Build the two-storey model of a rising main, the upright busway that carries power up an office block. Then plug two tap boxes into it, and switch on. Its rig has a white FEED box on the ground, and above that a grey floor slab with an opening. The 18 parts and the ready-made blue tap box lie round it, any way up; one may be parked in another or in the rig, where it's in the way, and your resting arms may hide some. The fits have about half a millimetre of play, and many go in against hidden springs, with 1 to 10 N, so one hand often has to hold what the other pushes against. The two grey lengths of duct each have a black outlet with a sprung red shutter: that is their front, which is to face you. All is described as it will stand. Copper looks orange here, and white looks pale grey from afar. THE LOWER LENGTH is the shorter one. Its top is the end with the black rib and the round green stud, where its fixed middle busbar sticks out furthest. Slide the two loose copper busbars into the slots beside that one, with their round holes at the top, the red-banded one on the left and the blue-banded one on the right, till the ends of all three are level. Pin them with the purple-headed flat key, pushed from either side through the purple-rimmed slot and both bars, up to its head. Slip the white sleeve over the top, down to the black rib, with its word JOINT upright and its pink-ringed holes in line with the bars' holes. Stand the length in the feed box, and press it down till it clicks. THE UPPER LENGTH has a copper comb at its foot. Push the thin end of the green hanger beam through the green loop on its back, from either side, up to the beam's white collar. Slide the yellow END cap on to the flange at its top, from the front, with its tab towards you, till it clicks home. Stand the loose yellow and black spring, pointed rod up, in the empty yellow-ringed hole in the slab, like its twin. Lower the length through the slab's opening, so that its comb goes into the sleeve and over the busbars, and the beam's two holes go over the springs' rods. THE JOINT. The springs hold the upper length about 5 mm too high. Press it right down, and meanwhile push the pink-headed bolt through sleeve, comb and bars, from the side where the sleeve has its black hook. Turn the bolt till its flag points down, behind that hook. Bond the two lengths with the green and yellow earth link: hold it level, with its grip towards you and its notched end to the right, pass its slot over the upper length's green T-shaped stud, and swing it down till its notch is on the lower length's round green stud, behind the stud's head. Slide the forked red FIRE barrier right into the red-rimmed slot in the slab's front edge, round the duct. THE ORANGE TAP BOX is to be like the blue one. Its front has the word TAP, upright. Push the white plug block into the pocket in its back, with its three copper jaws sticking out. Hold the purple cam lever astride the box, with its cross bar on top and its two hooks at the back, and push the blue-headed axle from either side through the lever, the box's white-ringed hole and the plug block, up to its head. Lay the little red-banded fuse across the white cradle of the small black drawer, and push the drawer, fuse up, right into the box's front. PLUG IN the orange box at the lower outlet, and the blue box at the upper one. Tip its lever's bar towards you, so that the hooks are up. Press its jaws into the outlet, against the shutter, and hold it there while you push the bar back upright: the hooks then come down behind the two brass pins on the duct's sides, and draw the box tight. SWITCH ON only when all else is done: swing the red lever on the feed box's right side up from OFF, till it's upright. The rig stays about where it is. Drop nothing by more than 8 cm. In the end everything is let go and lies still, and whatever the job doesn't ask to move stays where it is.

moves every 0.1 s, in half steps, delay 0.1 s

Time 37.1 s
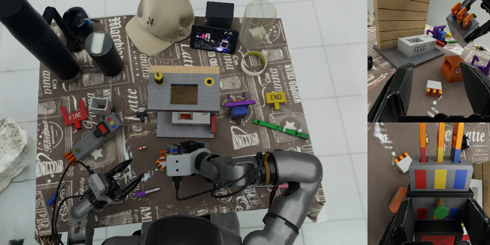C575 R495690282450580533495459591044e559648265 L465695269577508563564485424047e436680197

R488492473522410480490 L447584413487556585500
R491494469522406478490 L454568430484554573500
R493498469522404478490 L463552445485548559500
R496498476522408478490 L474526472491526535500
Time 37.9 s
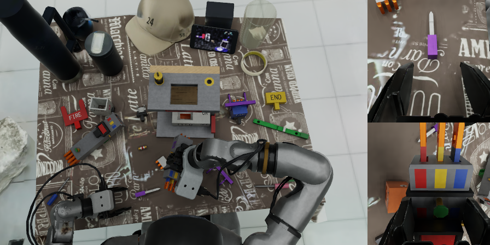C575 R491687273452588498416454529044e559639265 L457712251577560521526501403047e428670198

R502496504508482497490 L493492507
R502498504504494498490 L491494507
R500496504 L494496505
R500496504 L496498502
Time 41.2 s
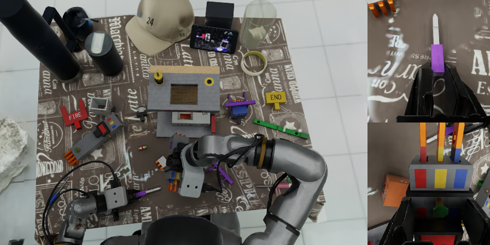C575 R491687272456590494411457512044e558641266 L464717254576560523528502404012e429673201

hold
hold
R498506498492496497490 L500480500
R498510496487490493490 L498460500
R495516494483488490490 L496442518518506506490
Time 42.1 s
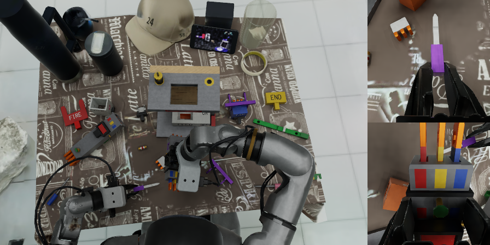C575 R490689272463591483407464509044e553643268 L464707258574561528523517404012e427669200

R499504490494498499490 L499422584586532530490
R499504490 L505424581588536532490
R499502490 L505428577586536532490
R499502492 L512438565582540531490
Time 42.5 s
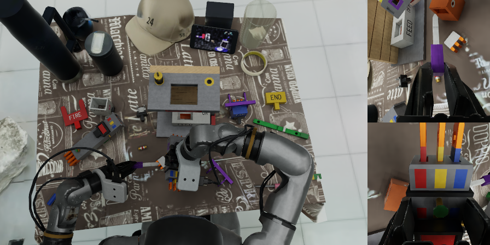C575 R490690272464591482407465509044e552643269 L464692275571553546496569428012e425673210

R501502494 L517446558578542531490
L519464538562536527490
L520478522548530524490
L513490509529518517490
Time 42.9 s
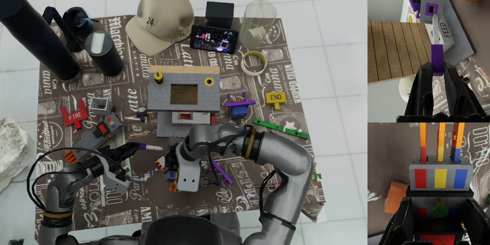C575 R490690272464591480407465509044e552643269 L468683285574544551469590468012e425676221

L508492505517512508490
L502494502508506503490
L502492504506502501490
L500492502
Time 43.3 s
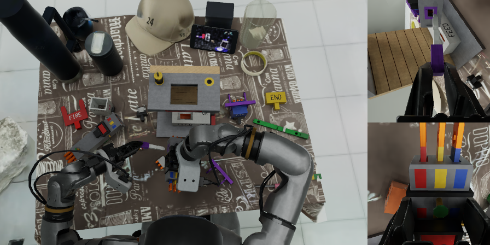C575 R490690272464591480407465509044e552643269 L469683286575543549462590479012e425676223

L500490502
L500490504
L500490504
L498492504
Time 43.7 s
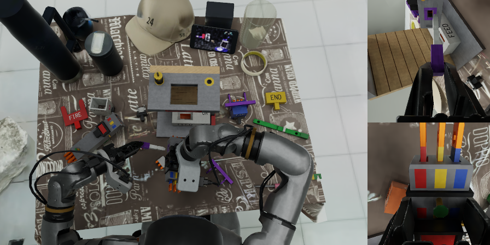C575 R490690272464591480407465509044e552643269 L470683286575543549462590480012e425677224

L498494502
L500496502
L500496500
hold
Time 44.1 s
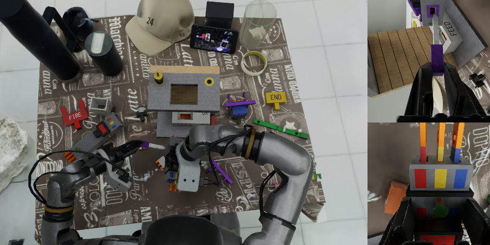C575 R490690272464591480407465509044e552643269 L469682286575542550462590480012e425676224

hold
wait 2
L506502501
L510504501498498500490
L510506501
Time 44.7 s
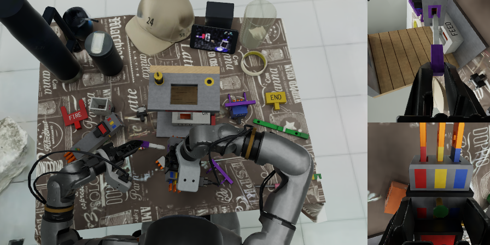C575 R490690272464591480407465509044e552643269 L469681286576542550462591481012e425676224

L508508503
L504508500
L504506500
L502504500
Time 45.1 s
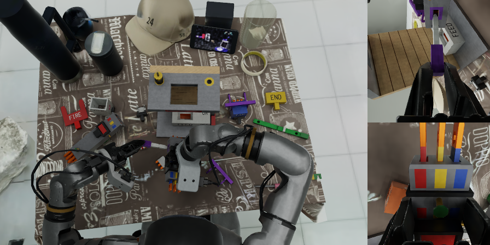C575 R490690272464591480407465509044e552643269 L471682286575542551463591480012e425677224

L502506500
L500506500
L500506500
hold
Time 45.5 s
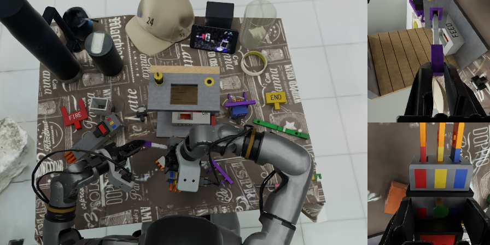C575 R490690272464591480407465509044e552643269 L471682286575542551463591480012e425677224

hold
hold
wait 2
L502502500498498500490
L504502498496496500490
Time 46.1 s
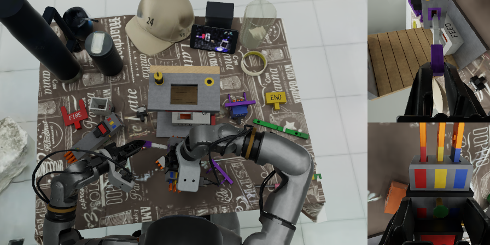C575 R490690272464591480407465509044e552643269 L471682286575543551463590480012e426677224

L506502499
L506500499
L506502499
L506502499
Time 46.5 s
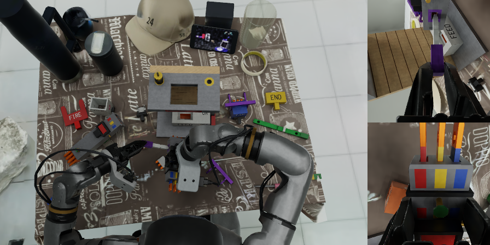C575 R490690272464591480407465509044e552643269 L472683286574543551463590478012e426678224

L508502499
L510504499
L512504499
L514504499
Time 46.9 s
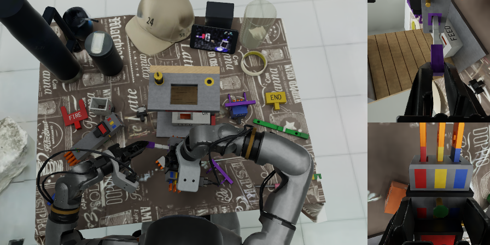C575 R490690272464591480407465509044e552643269 L473683286574543551463590477012e426678223

L514504497
L514506497
L514506497
L516506497
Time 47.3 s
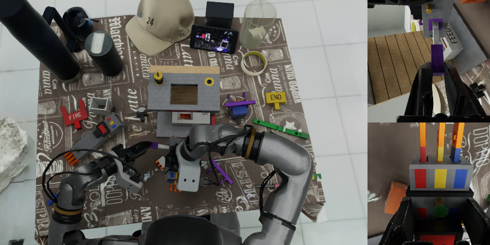C575 R490690271464591480407465509044e552643269 L475684286574543551463590477012e427679224

L516504497
L516504499
L514504499
L516506497
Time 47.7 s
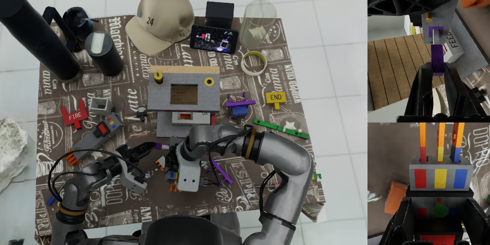C575 R490690272464591480407465509044e552643269 L478685285574543551463590477012e428681224

L516506497
L516504497
L514504497
L516504497
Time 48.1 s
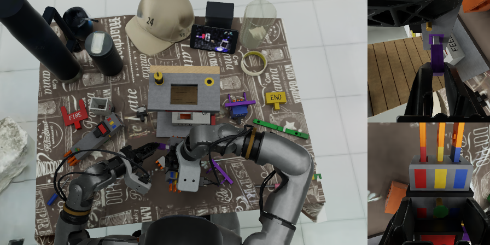C575 R490690272464591480407465509044e552643269 L480686285574543551463590477012e429682224

L516504497
L512504499
L506502499
hold
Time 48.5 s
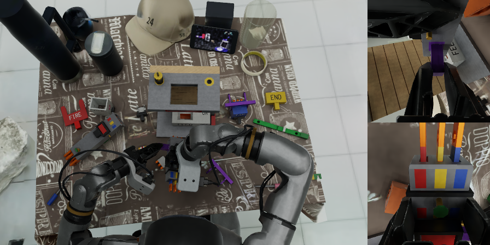C575 R490690272464591480407465509044e552643269 L482687285574543551463590477012e430683224

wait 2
L502500500502500500514
R500500502 L502500500500500500509
L502500498500500500506
hold
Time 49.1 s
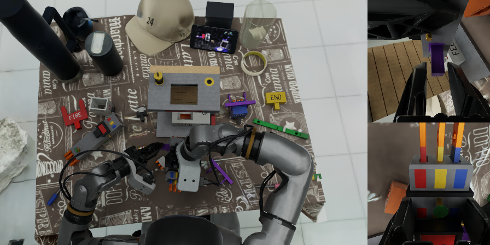C575 R490690271464591480407465509044e552643269 L482687285574543551463590478020e430683224

L489492491
L477488484
L469470505493490487540
L469456531488482475540
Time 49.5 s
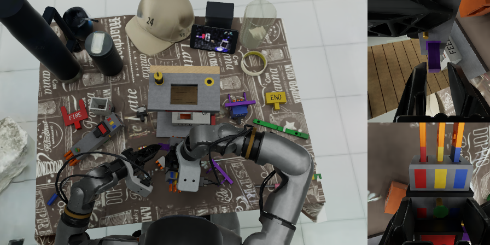C575 R490690272464591480407465509044e552643269 L480686284574544551464590476027e429682223

R506500501492516497490 L458450567477468460540
R514500501486532495490 L448452586470458451525
R532500503474550494490 L435462603459446446513
R544504504468560493490 L430474610451440444500
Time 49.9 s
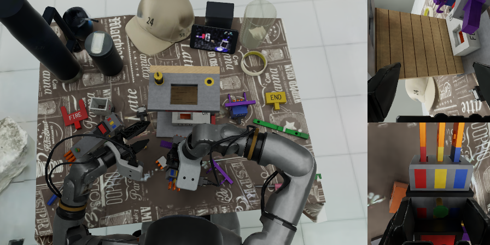C575 R492689273463591481408467522044e554643268 L473677295572533561491591460076e429681228

R560504505463572491490 L424492610443436445500
R566504504459578490490 L418508607440432449500
R574504502457580490490 L415528595436428456500
R572506502457580492490 L414542583433428462500
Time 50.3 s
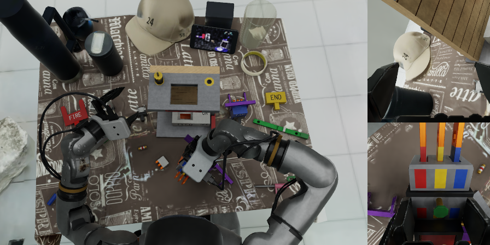C575 R503689275458588480427480565044e564641262 L460675315556535575537570440078e430679239

R568504502459578492490e544502456 L412552563430426470500
R564506502459576492490e536504461 L411558549430424474500
R544500502466562493490 L414566525430424478500
R530496503472552494490 L415568509429422482500
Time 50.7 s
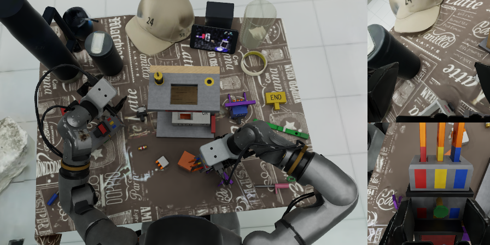C575 R515690276452585480466502594044e571641254 L447682326531558575574535443078e433672252

R516500497482532496490 L421570483429424486500
R510500499488520497490 L429570466431426488500
R504498498496508500490 L444566447439436489500
L457556440447446489500
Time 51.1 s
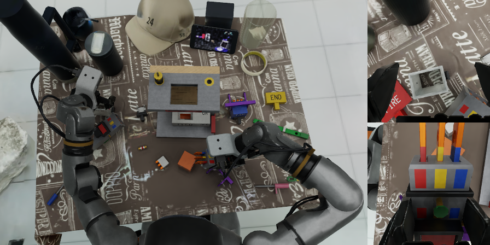C575 R518690277450585482485512598044e572640252 L436694323509584554596508472078e438664261

L473530462468468495500
L487508485486486499500
L494496499
L498490504
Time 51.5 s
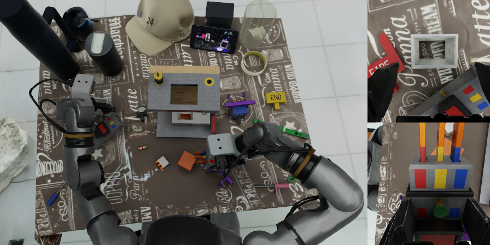C575 R518690277450585482486512598044e573640252 L432700317504593538599500489078e440662263

L497488506
L497488506
L498492504
L498494502
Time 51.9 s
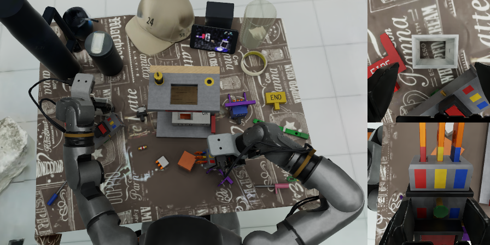C575 R518690277450585482486512598044e573640252 L431699317504593538599500489078e440661263

L500496502
hold
hold
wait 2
L499516506500498500489
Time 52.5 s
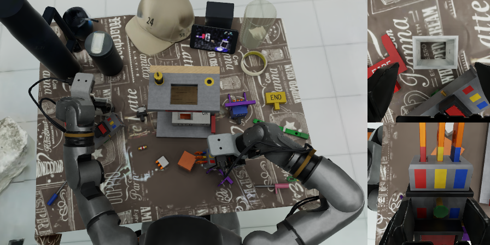C575 R518690277450585482486512598044e573640252 L431699317503592538599501489078e440661264

L499528510500498500489
L499534512500498500494
L497526508
L497524506
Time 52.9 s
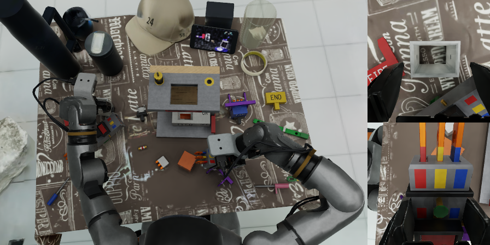C575 R518690277450585482486512598044e573640252 L432702319503592538599501490068e442662264

L497522506
L499520506
L499516506
L501514506
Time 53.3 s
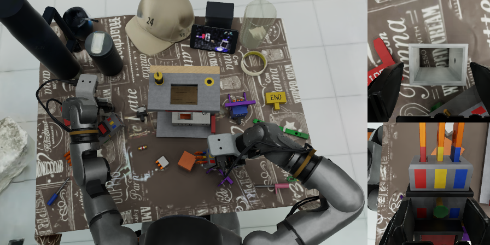C575 R518690277450585482486512598044e573640252 L432706320503593538600501490068e443663265

L501510506
L501510506
L501512506
L502510504
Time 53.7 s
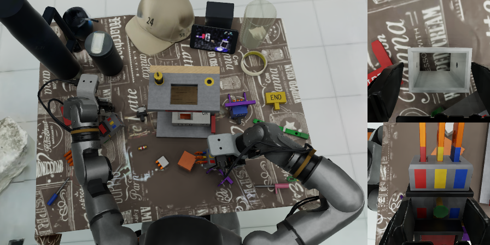C575 R518690277450585482486512598044e573640252 L432708321503592538600501490068e444662266

L502504502
L502500502500502500460
L502500502500502500460
L502502500500502500460
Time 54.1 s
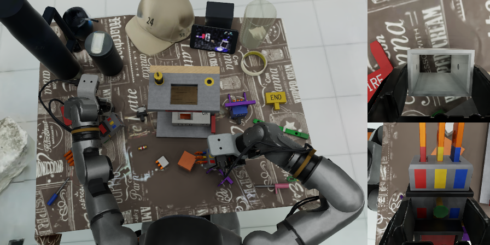C575 R518690277450585482486512598044e573640252 L431709321503592538600501491053e445662266

L502502500500502502460
L502502500500502502460
L500502498498500500460
hold
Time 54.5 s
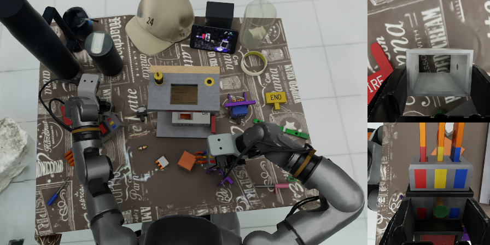C575 R518690277450585482486512598044e573640252 L432708321503592538599501490053e445662266

hold
hold
hold
L500480500
L502458500
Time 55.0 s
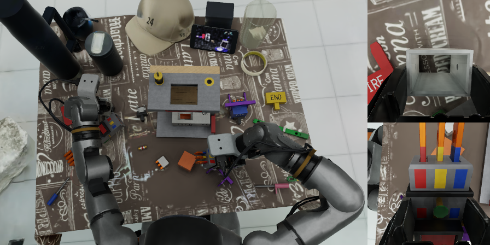C575 R518690277450585482486512598044e573640252 L431709321503592538599501490053e445662266

L487458511507508517490
L474470522511518535490
L467468533519530556490
L460458539526534571490
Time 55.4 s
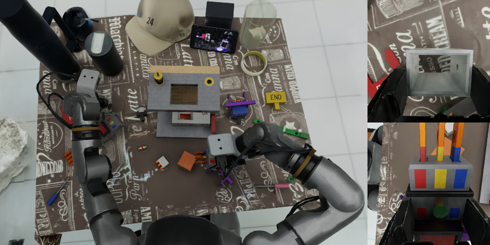C575 R518690277450585482486512598044e573640252 L431703323498592540598509485053e445661266

L468432541537538582490
L476410544545538586490
L493390540551538587490
L503378534555538583490
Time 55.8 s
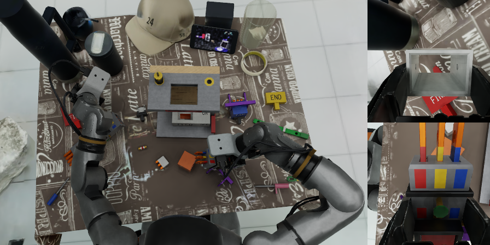C575 R518690277450585482486512598044e573640252 L425694329467571562574560470053e440668261

L518366524559538581490
L531360515561538580490
L548358504563540578490
L559358493564542576490
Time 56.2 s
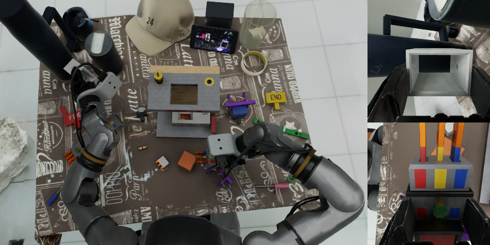C575 R518690277450585482486512598044e573640252 L428674333461528588528594483053e434671254

L574362480564546574490
L583366471562548574490
L594378458560552573490
L601388449556554571490
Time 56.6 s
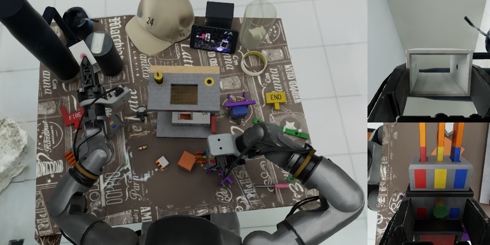C575 R518690277450585482486512598044e573640252 L441653330487481597483597517053e428669247

L608408437552558571490
L609418429548560570490
L607438421542562572490
L608454415536562573490
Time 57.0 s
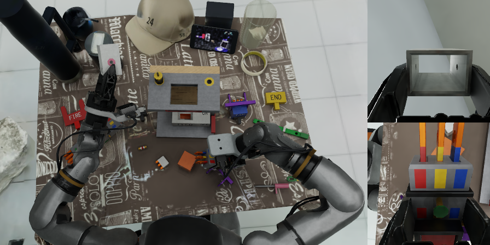C575 R518690277450585482486512598044e573640252 L460639320537459584458573554053e423661241

L602474411530562575490
L594490412523562576490
L582514413513560579490
L570532414507556581490
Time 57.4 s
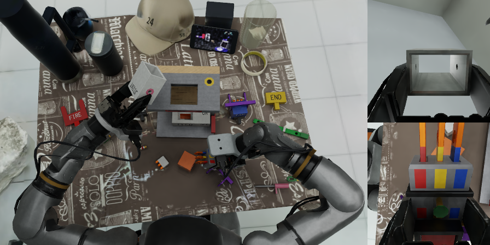C575 R518690277450585482486512598044e573640252 L480634303582475551461540583053e422651239

L553556418499550584490
L543566421493546586490
L530584426486540589490
L518598431482534593490
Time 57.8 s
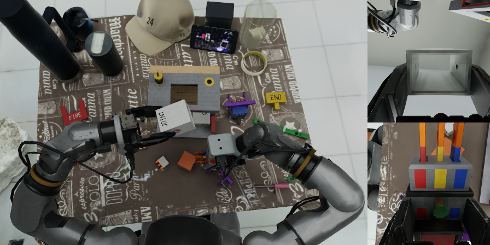C575 R518690277450585482486512598044e573640252 L492641289596516522475520595053e423645243

L505616444482526591490
L498628454484520587490
L492614473490512565490
L491592487498508546490
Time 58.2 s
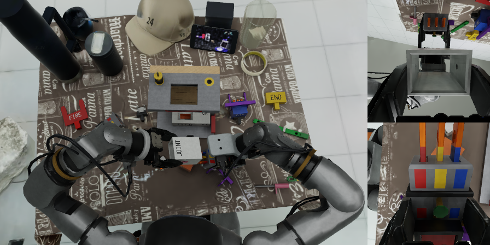C575 R518690277450585482486512598044e573640252 L496659276574567499486517598053e431640255

L492554499500502524490e509494509
L498526502501500512490e504488500
L502506504
L506500501
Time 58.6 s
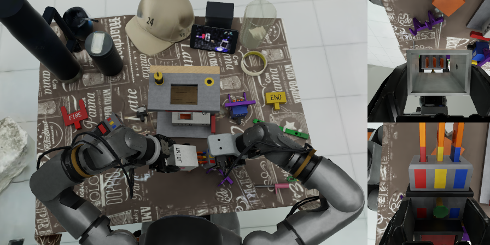C575 R518690277450585482486512598044e573640252 L494673274556583496487513598053e434639258

L506492503
L506490503
L506490503499500494490
L506490503499500494490
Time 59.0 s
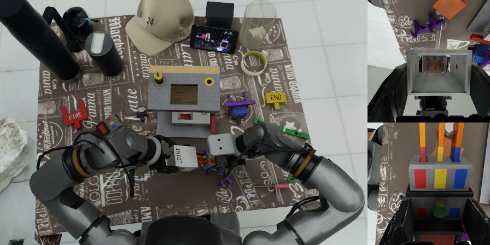C575 R518690277450585482486512598044e573640252 L494673274555583496487514598053e434639258

L506492505
L504494504
L502496502
hold
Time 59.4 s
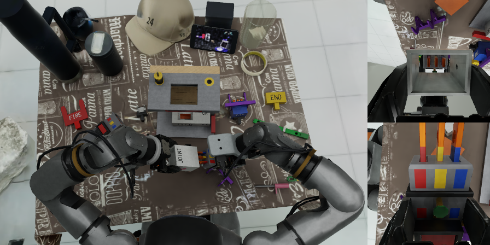C575 R518690277450585482486512598044e573640252 L495672274557582495488515598053e434639258

hold
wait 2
L508506503
L516512503
L514510501
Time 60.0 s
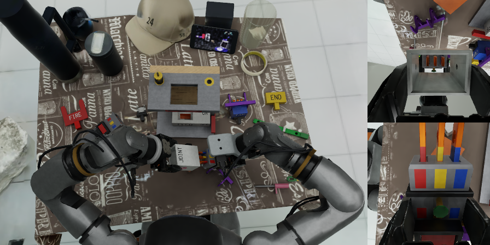C575 R518690277450585482486512598044e573640252 L496672275557582496488514598053e434639259

L512510499
L514510499500498500490
L516510499e506494503
L510508499e502490498
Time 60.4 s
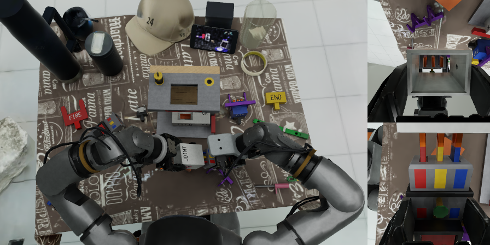C575 R518690277450585482486512598044e573640252 L498674276557582497487513598053e436640260

L508508499
L508508499
L510506499
L510506499
